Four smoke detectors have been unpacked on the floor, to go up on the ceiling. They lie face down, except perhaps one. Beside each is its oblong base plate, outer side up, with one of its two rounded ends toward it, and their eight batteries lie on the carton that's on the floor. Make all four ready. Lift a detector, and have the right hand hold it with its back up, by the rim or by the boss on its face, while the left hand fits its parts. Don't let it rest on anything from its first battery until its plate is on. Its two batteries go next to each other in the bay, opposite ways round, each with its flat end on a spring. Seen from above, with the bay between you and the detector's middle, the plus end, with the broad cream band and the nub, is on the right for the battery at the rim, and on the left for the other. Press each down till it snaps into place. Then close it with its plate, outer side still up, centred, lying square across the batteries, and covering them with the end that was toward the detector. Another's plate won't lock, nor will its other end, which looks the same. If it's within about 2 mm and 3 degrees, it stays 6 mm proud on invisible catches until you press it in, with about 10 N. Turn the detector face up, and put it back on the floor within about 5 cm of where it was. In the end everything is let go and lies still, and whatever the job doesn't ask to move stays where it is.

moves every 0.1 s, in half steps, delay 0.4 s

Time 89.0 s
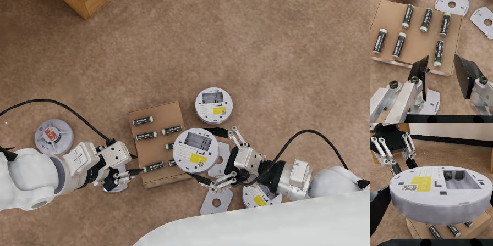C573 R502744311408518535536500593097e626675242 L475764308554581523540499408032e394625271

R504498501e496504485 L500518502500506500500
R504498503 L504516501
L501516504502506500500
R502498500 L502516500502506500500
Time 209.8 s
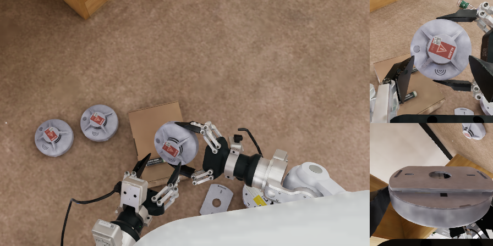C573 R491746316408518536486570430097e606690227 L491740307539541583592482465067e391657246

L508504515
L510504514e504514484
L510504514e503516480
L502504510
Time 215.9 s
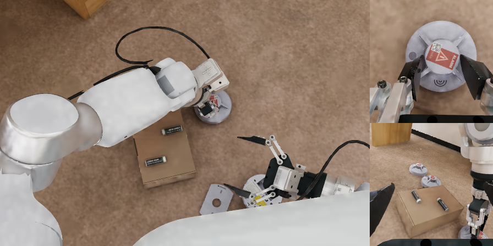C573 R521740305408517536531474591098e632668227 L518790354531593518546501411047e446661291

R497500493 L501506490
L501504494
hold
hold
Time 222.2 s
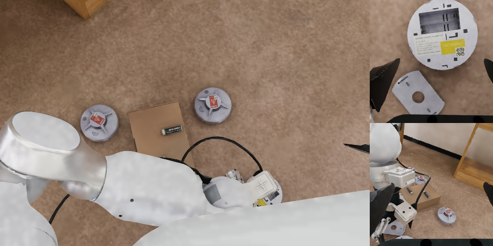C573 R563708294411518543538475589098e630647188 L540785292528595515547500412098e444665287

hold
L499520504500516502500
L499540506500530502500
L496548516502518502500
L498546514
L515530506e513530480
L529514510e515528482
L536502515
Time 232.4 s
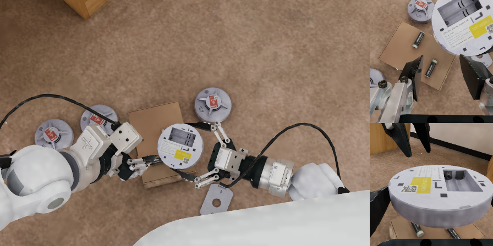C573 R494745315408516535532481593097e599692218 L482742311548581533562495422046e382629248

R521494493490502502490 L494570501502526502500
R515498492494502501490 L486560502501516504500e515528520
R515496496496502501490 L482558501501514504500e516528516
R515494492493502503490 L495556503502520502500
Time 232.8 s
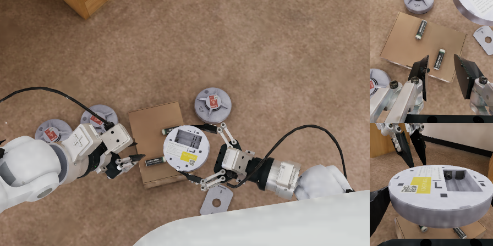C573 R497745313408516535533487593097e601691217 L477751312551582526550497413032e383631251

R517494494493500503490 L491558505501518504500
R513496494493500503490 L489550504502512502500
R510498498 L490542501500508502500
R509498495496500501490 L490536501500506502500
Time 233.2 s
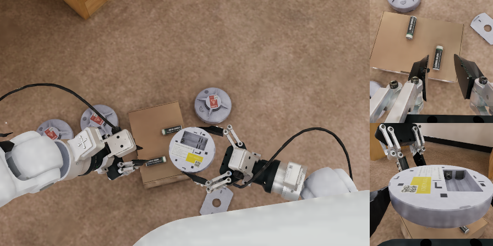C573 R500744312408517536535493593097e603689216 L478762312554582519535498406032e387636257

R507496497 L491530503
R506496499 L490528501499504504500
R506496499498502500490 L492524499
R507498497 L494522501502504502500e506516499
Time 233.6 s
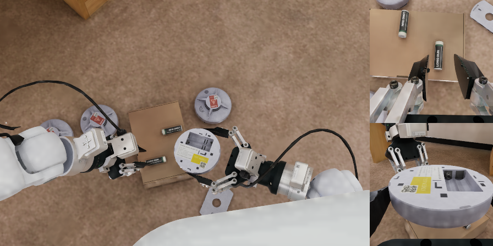C573 R502744312408517535535497594097e604688215 L479769312556582515527499404032e391640262

R505496497498500502490 L492524499e505518497
R504496499 L493520503500502500500
R504500501 L493512503
L490508502
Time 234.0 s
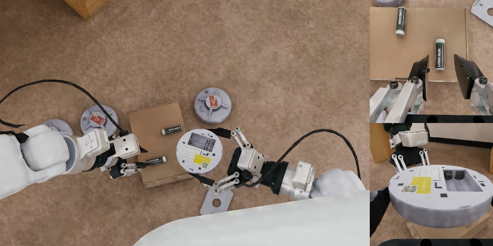C573 R503744311408517535536499593097e605688214 L479773313556582513523500403032e393643264

L492506501
L492506501
L492506501
L492506501
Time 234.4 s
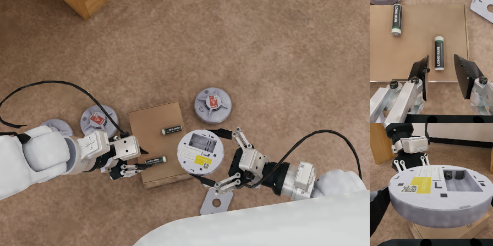C573 R504743311408517535536500593097e606688214 L479775313557581512521500402032e394645264

L496504499
hold
hold
hold
L510516501
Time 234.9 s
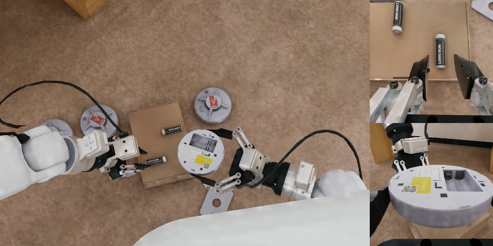C573 R504743311408517535536500593097e606687214 L478776313557582512521500402032e394645264

L519530505500498500500
L523532506
L519528509
L513518510
L509510507
L503502507502498500468
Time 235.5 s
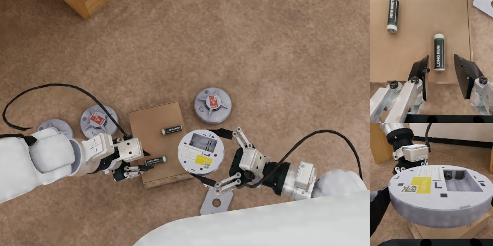C573 R504743311408517535536500593097e606687214 L480779313556582512521500402032e396647265

L503500505500498500468
L504498501500500500479
L502498500500500500488
L502450502500500500488
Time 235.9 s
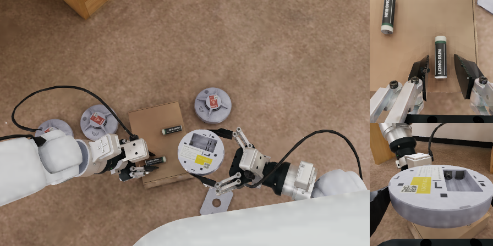C573 R504743311408517535536500593097e606687214 L483784314556582513522500402027e399651267

L500404502500500500488
L505426505e467464477
L512472498e488496486
L505498495
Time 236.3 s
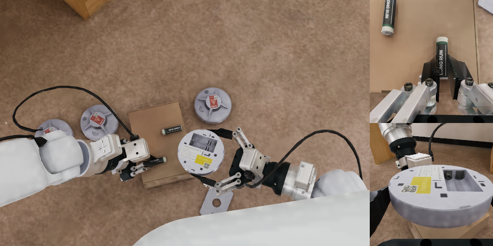C573 R504743311408517535536500593097e606687214 L483782313556582513522500403013e399650267

hold
hold
hold
hold
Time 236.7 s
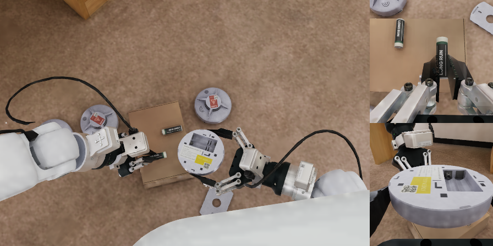C573 R504743311408517535536500593097e606688214 L484772314556582513522500402013e394644264

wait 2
L501470504500510502490
L502440510501518506490
L505424521503522507490
L507456505502514502490
R491500503 L506462515500512502490
R483502508 L507450523499518506490
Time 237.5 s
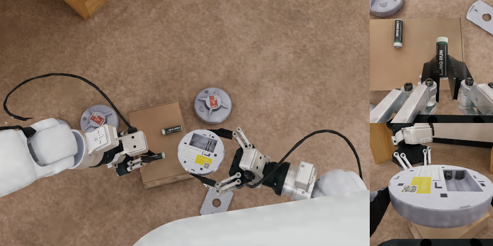C573 R504743311408517535536500593097e606688214 L483770313556583510519499402013e393643264

R474504508 L511434546503522505490
R481502503 L510460526502514502490e506488513
R483502504 L509460522502514502490e506490511
R479506507 L514446516499520504490
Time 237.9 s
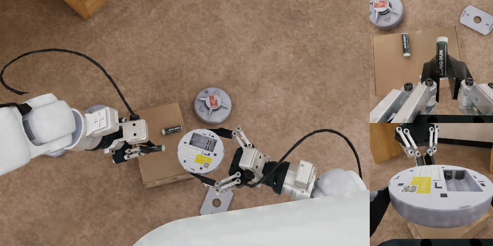C573 R504743311408517535536500593097e605688215 L483758317553585503506500400013e393635267

R473504508 L519430535502522502490
R483502504 L515458522502514500490
R483502504 L516462498502514502490
R481506505 L522454477500520502490
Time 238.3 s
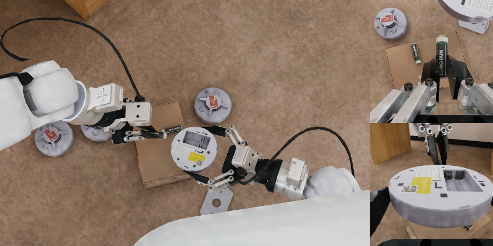C573 R500744313408517535536500593097e603689216 L485748321551586497493500400013e394631271

R477504507 L531444480500520500490e503482507
R483502506 L523460483500514502490
R483502504 L520492485500512500490
R486502502 L518514485500510500490
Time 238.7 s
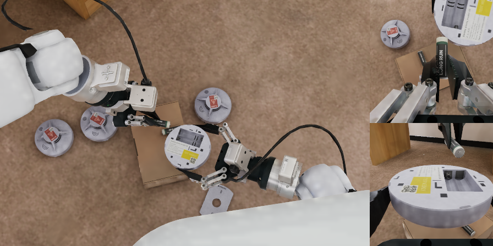C573 R497745314408517535536500593097e601691217 L487738324549587491481501402013e396626275

R486502502 L512524486498508500490
R488502502 L510520489500506500490
R490502502 L507516491500506500490
R492502501 L509514491
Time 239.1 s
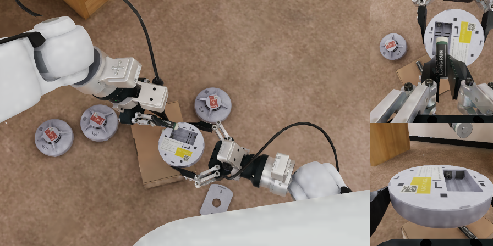C573 R494745315408517535536500593097e599692219 L492732321547587486471501404013e397623276

R492502501 L509514491498504500490
R490502501 L509514491500506502490
R492502501 L509512493
R494502499 L507508495
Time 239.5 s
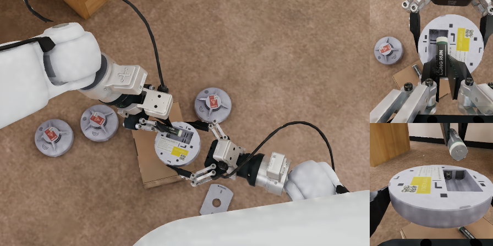C573 R492745316408517535536500593097e598693219 L493736319547587484467501405013e399625278

R496502499 L503504496
R496500499
hold
hold
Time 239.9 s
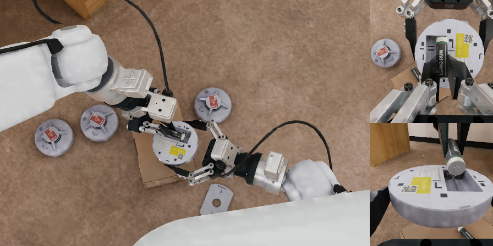C573 R491746316408517535536500593097e597693220 L494738318545587483465500406013e401626279

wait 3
L502508500498502500490
L502516500
L502520500
L502518498
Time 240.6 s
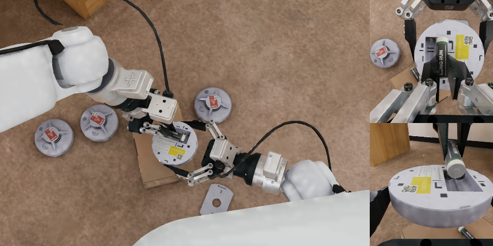C573 R490746316408517535536500593097e597693220 L495738318545587483465500406013e401626279

L504512499
L504508499
L502504500500500498514
L500502500500500498508
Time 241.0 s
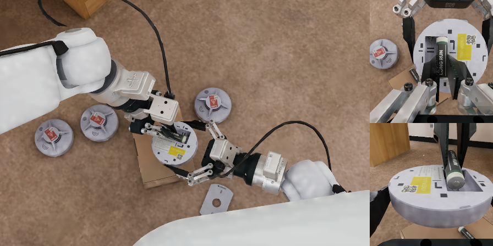C573 R490746316408517535536500593097e597693220 L495741317545587482464499407013e402628280

L500500502500500500506
L498500502
hold
hold
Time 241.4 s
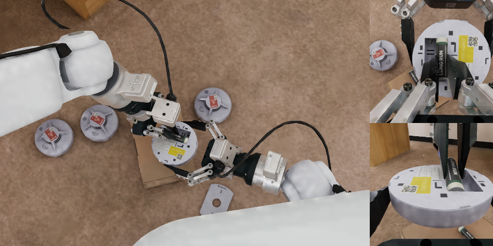C573 R490746316408517535536500593097e597693220 L496742317546587482464500407017e403629281

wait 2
L493492503496500487500
L489484504490500474500
L485494508488496472488
L493500507488496472488
L497510504494498483492
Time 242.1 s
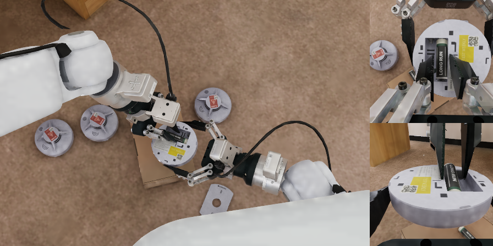C573 R490746316408517535536500593097e597693220 L496742317546587482464499407021e403629281

L497520506
L504510503
L503512496
L501514494
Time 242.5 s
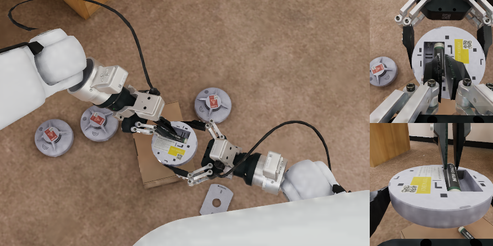C573 R490746316408517535536500593097e597693220 L495740317563574475463499407009e401634278

L501516492
R498496500 L501518492
R498494500 L501522490
R498492502 L499524490e505520497
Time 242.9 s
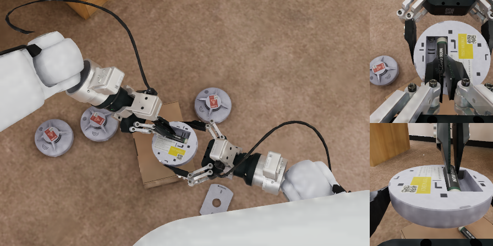C573 R491746316408518535536500593097e597693220 L495742318564573476464500407008e402636277

R496494501 L499518492e503516496
R496492501 L497512491
R496492501 L497510491
R496492501 L497510491
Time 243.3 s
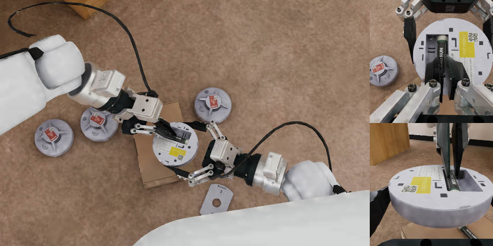C573 R491747316408518535536500593097e597693220 L495744318564573476464501407008e402637277

R496492501 L497510491
R496492501 L497512491
R496494501 L497512491
R496494501 L497512491
R496494501 L493482493
R496494501 L488452496
L490434499
R519516495 L485462522499490504523
R528518488497502495490 L472496550501480508523
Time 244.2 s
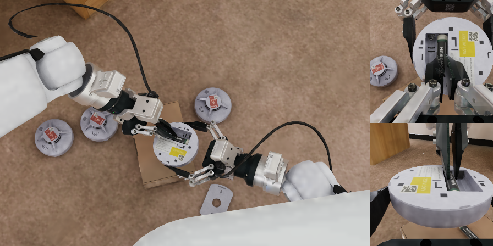C573 R491747316408518535536500593097e597693220 L495744318564573476464501407008e402638277

R526512488 L468510550501480508517
R522508487 L473528545501478506505e498520490
R524506487 L478548541501476506500e500532488
R524508487 L480552527499478506500
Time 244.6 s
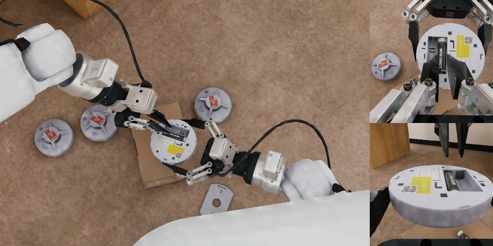C573 R491744316408516535536499593097e597693220 L492736321563575478469499405020e398633275

R524508487 L489556517501478506500
R524508487 L501564508501476506500
R524508487 L505564495499480504500
R524508487 L509564495500480502500
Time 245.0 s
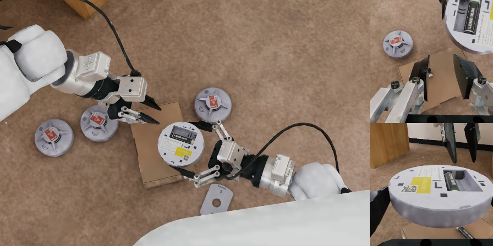C573 R494743315408516536536499593097e599692218 L486744329561578489485498401030e398637273

R524508487 L510564499502478502500
R524510487 L510560498502480502500
R518510490 L508534499500488502500e506532487
R513510492 L510526501500492500500e508530489
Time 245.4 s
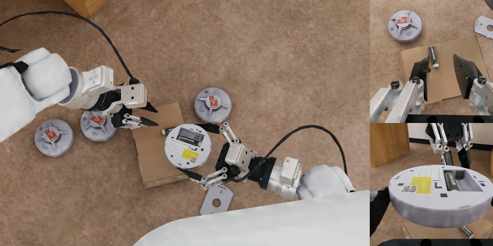C573 R498743314408516536536499593097e602690216 L485756332559581500501499400030e399642271

R513508492 L509526505502490498500
R514510490 L508530499500492500500
R513510492 L508524499500494500500
R511510492 L507518505
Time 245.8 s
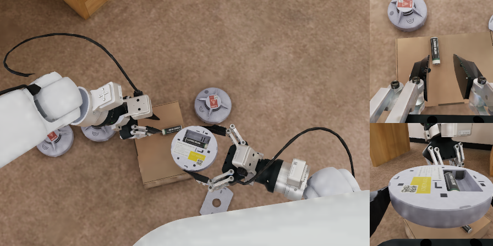C573 R501742313408516536536499593097e604689215 L486767331557582507513499401030e400649269

R511508494 L506516501500496500500
R509510491 L508512503500496500500
R509510493 L506514499500496500500
R509510493 L506514501500496498500
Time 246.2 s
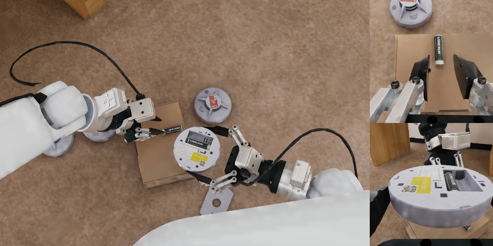C573 R502742312408516536536499593097e605688215 L487772332556582511519500402030e402653268

R509510493 L506512501500496498500
R509510493 L506504503
R507510493 L506498501
R507510495 L506496501
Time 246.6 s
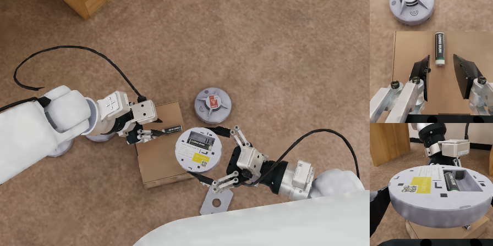C573 R503742312408516536536499593097e605688214 L487775332556582512521500402030e403655268

R505510495 L506498501
R505510495 L504498501
R505510497
R505508497
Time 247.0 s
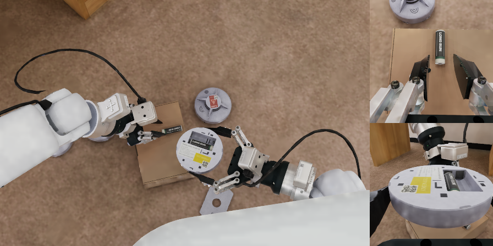C573 R503742311408516536536499593097e605688214 L487777332556582513523500403030e403656268

R502506498
hold
hold
hold
hold
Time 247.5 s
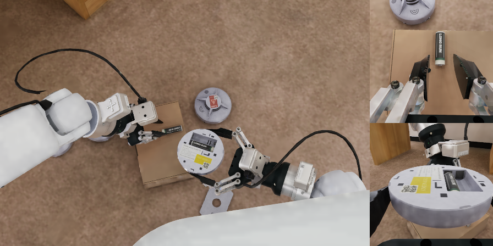C573 R504743311408517536536500593097e606687214 L487776332556582513523500403030e403656268

L512514504
L521528505
L521532505
L513532506
L505522507
L502514502
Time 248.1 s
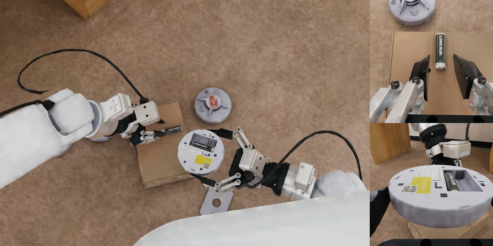C573 R504743311408517536536500593097e606687214 L489777332556582513523500403030e404656268

L495506503500500502470
L498504500500500502470
L498502500500500502480
L498502500500500502488
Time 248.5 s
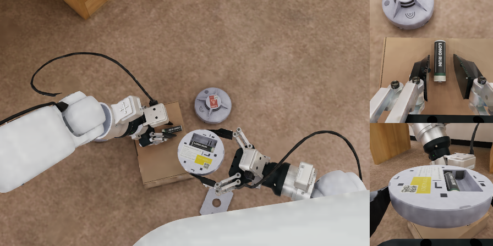C573 R504743311408517536536500593097e606687214 L493783333557581513522500403030e409661270

L498454500500500500488
L498406500500500500488
L499426506
L508472499e489496490
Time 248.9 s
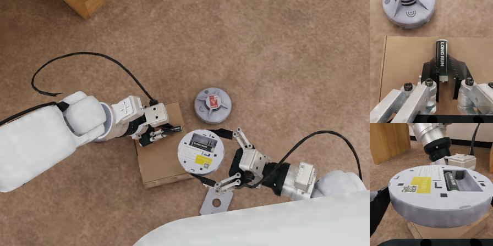C573 R504743311408517536536500593097e606687214 L493783333556582513523500403013e410661271

L501502492e497508491
L494502499
L492500501
L492502501
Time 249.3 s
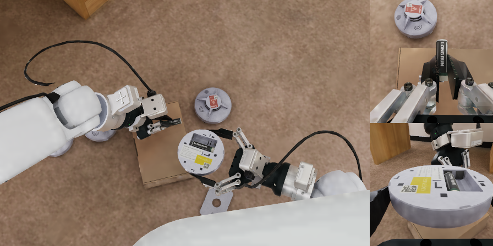C573 R504743311408517536536500593097e606687214 L493771334556582514523501403013e404654270

L496502501
hold
hold
hold
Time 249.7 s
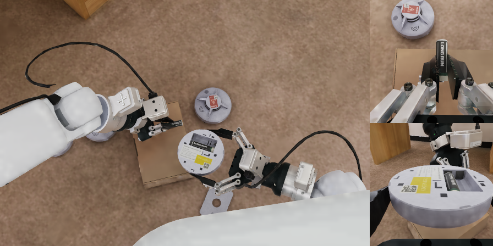C573 R504743311408517536536500593097e606687214 L493771333556582513523500403013e404655269

hold
L500468498499512496490
L503438494496524489490
L497450506499518492490
L496456499499516492490
L500442484496524487490
